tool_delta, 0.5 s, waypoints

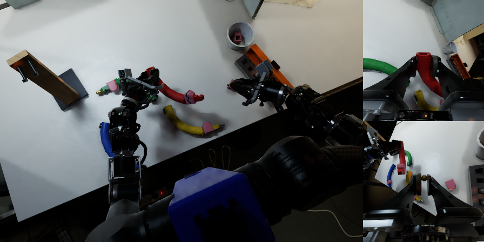R 169 754 237, -77 51 39, 63 48 62, 12. L -99 789 284, 34 44 83, 83 -56 -4, 30. Camera 919, 0 99 16, 100 0 0

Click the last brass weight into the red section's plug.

R487433509526518506488 L500500500500500500470
